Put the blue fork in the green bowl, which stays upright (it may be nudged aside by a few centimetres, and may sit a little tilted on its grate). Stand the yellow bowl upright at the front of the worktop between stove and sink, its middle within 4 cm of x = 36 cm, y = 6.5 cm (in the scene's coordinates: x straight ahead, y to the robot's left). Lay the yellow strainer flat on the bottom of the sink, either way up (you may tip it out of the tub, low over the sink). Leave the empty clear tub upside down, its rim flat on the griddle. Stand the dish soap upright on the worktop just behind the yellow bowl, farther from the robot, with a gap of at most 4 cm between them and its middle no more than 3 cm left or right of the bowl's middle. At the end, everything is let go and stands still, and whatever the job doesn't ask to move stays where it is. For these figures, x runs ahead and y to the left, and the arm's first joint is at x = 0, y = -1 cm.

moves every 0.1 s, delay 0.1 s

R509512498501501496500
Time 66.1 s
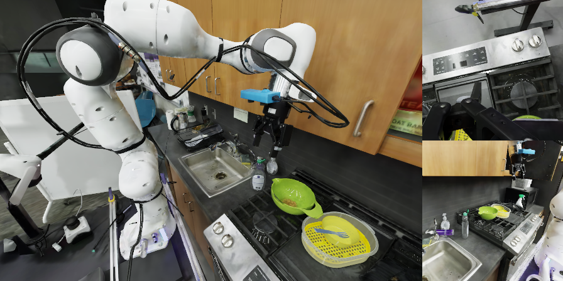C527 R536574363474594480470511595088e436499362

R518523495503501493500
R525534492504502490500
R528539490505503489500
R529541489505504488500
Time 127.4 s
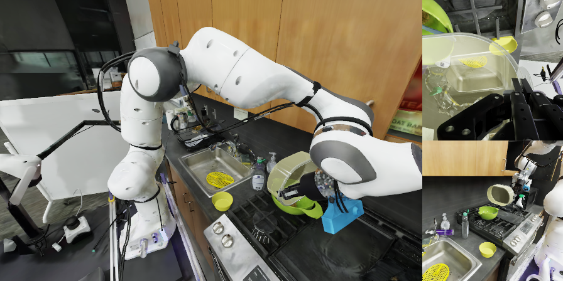C527 R553611357463574557411489456006e477511356

R533518458503498500494
R528517465503498500494
R528518463503498500494
R529519462504498500494
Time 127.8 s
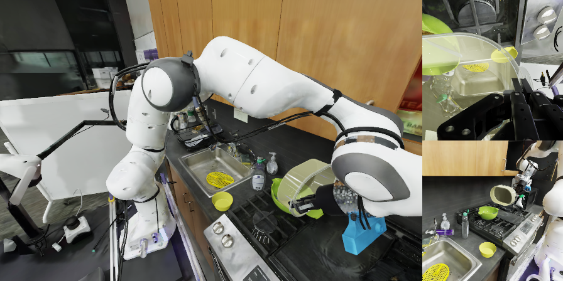C527 R559613347463574557411489457006e485516353

R532520459504498500494
R528519466504497500494
R529522465504498500494
R530525464504498500494
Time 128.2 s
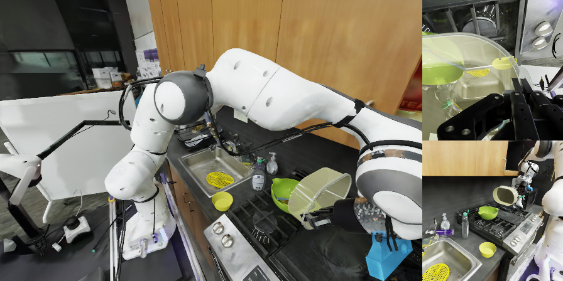C527 R565616336464574557410489457006e491523348

R532527461505498500494
R528525468505498499494e528551466
R526533472505498499494e526553466
R525540475506498499494
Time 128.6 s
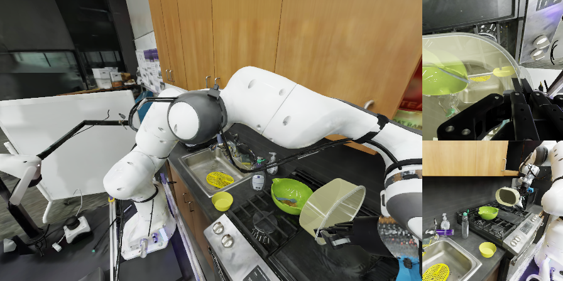C527 R570620327464574556410488458006e498532343

R524546474505498499494
R520539480505498499494
R516544486505498499494
R513548493505497499494
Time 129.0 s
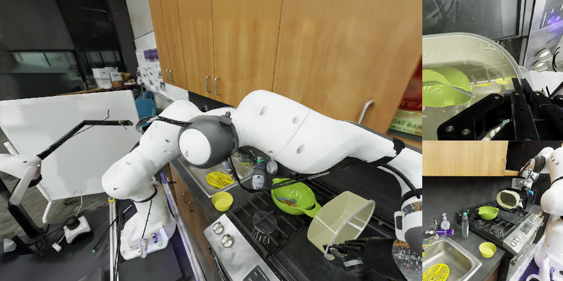C527 R575629321464574557410488458006e502542338

R511552496505497499494
R510546497505498498494
R510545497504499497494e506535482
R511541496504499496494
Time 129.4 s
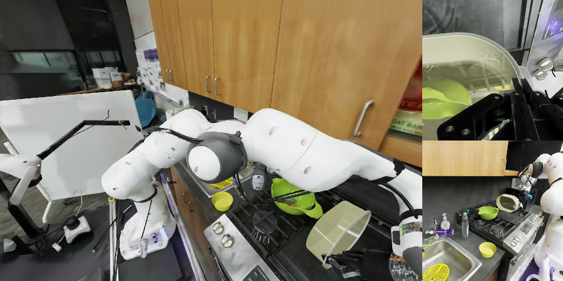C527 R576640320462573557411487457006e505550336

R510536496504499496494
R509532496504500497494
R509529496504500497494
R509527496504500497494
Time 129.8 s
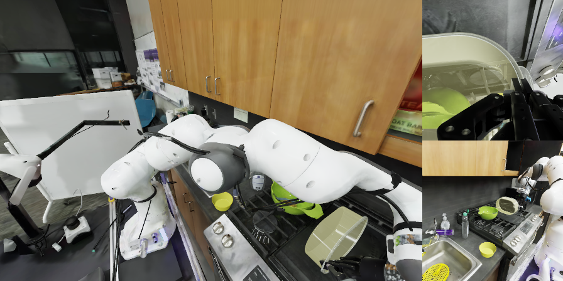C527 R576647320461573557411487456006e506553334

R509526497504500497494
R508526497504500496494
R508525497503500496494
R507525497504500496494
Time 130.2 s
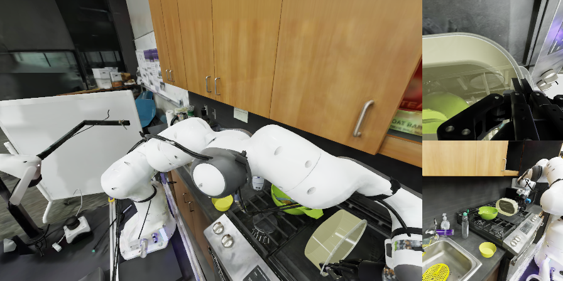C527 R577650320462573557411487457006e507556333

R506522498504499497494e499521484
R506520498504499497494e499520484
R507517498504500497494
R508515497504502497494
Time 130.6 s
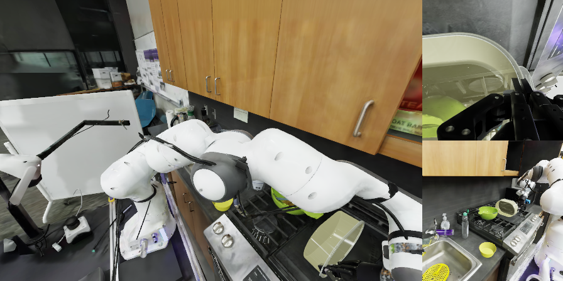C527 R576653320461573556412487455006e507557332

R508514497504502497494
R508514498503502497494
R506514498503501498494
R504510498
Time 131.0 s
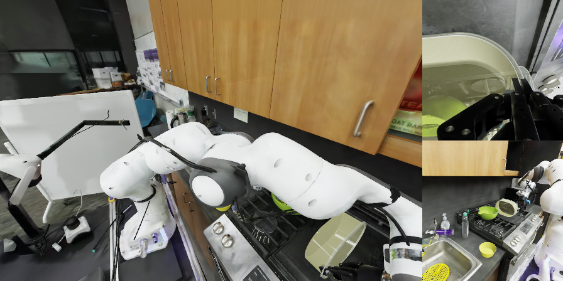C527 R577654320463572558411490456006e506558331

R503506499
R501504500
R500503501
R499503502
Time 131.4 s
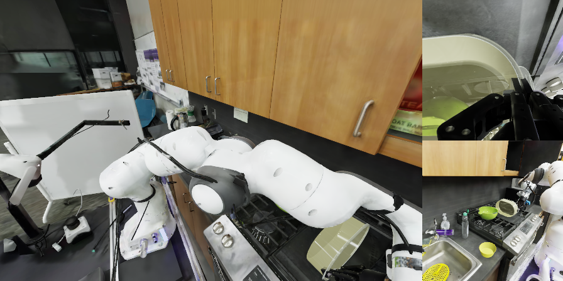C527 R579656319464572560410492456006e506561329

R498503502
R498503502
R498503502
R498503502499499501540
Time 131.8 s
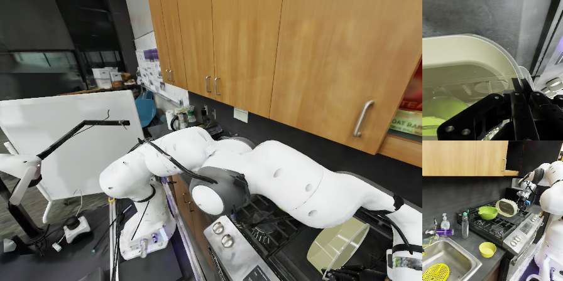C527 R579656319464572560410492456006e506561329

R498503501499499501540
R498502501499500501540
R499500500499500500540
R501496498499500500540
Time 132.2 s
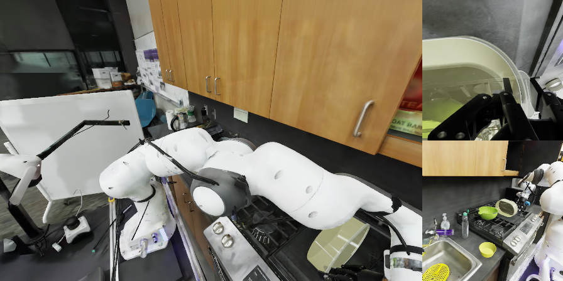C527 R578657320463571560411491456031e507562329

R501494497499500499540
R502492494499502499540
R503490491500505499533
R504487488500507499524
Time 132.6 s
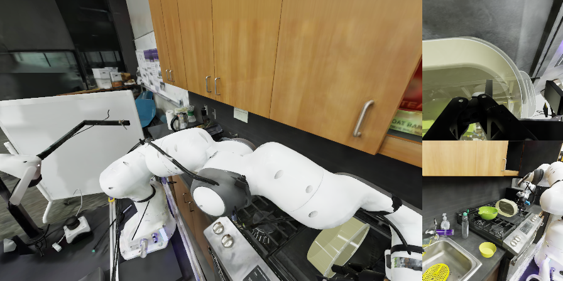C527 R579657319464572559411491456069e507562329

R506483486501509499514
R504482490503514498505e487481487
R501482494504519498500
R496483500505524497500
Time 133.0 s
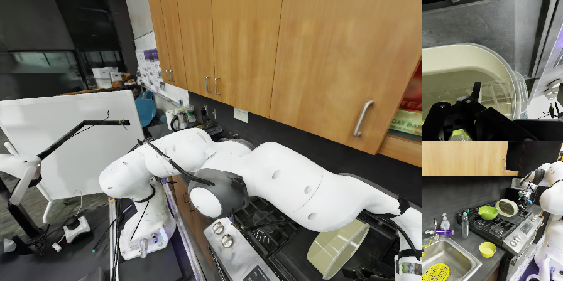C527 R580655314469574560408491463088e505561327

R491483506505527497500
R486482511505528497500
R483480515505528497500
R480480517505528497500
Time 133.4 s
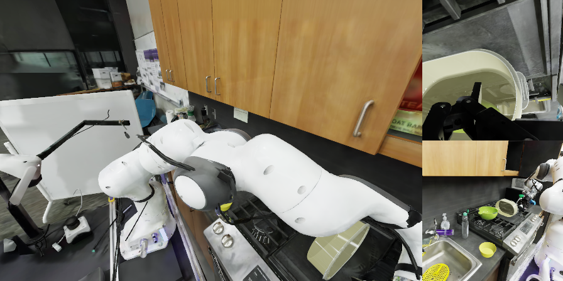C527 R582653311487573567401495486088e500551325

R478480518505529497500
R477481517504529498500
R476482516504529498500
R478483517504529498500
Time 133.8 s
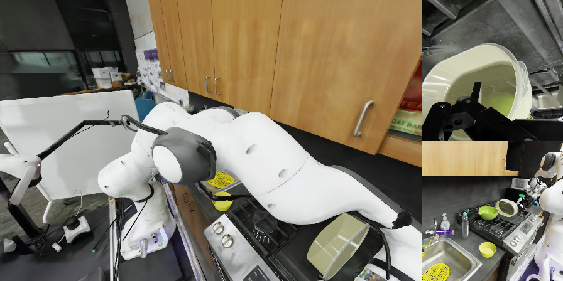C527 R580649312508571569401499512088e493538327

R479484517503529498500
R483485519503529498500
R486486522503529498500
R488487523503529498500
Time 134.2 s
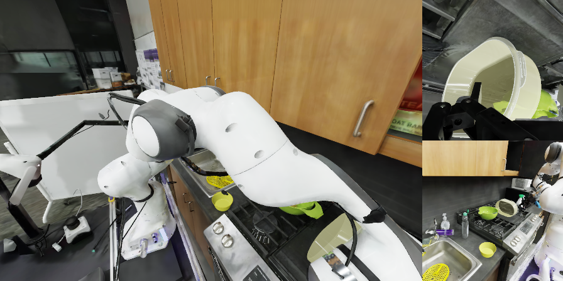C527 R579646314530569566408502539088e487527330

R488488524503529498500
R488488523503528499500
R487489522502528499500
R487489521502528499500
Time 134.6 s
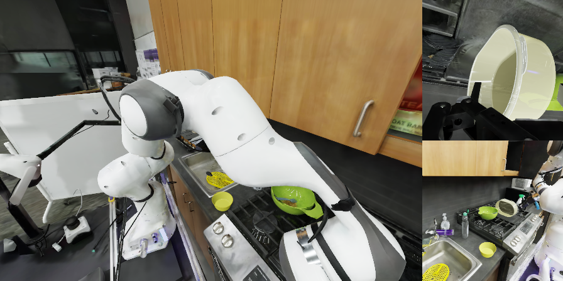C527 R581644318550566557423504563088e481520335

R487490521501527499500
R488494520500523499500
R490499520500519500500
R493505517499512500500
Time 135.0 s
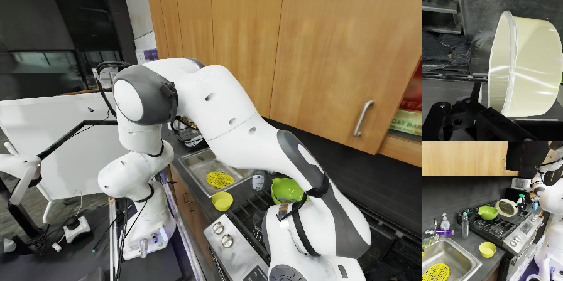C527 R583642323565563543442503582088e477515341

R495509514499507501500
R496511510498503501500
R495510506
R496512505
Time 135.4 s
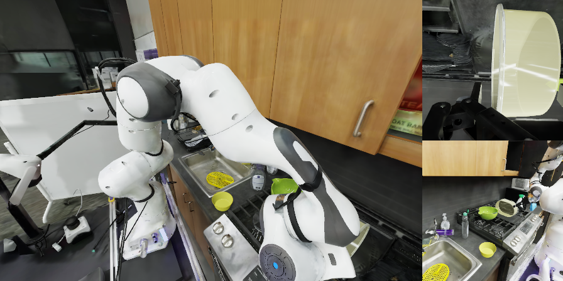C527 R584642326568562539448503586088e477514343

R498513505
R499514505
R501514505
R503514504
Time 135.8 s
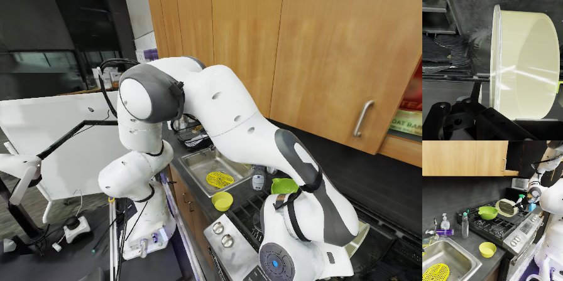C527 R585644328568562539448503586088e478514343

R502513503
R500511502
R498509501
R497507501
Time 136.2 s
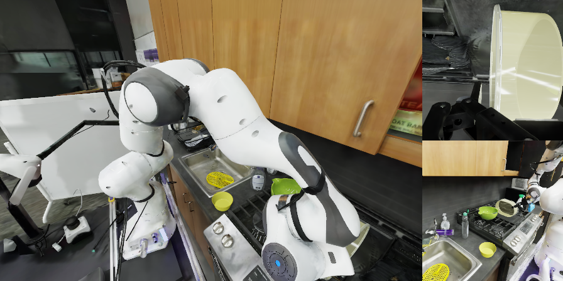C527 R586646329568562539448503585088e480516342

R496507500
R496506501
R496504501
R496502501
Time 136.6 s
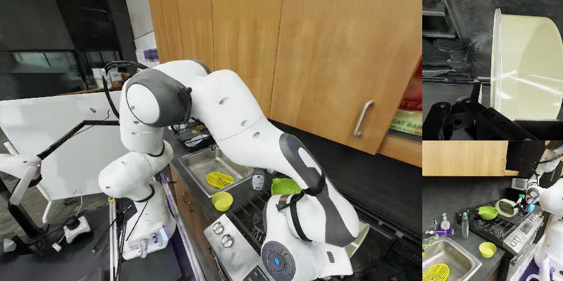C527 R586647329568563538449504586088e481516342

R497500501
R497499501
R497499501
R498499501
R498498500
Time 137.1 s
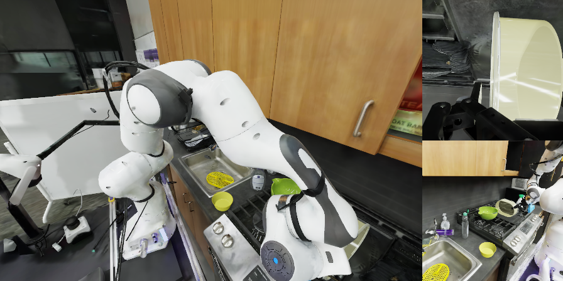C527 R586648329568563537449504586088e481516342

R499498500
R499497500
R499497500500500500460
R499497500500500500460
R499497500500500500460
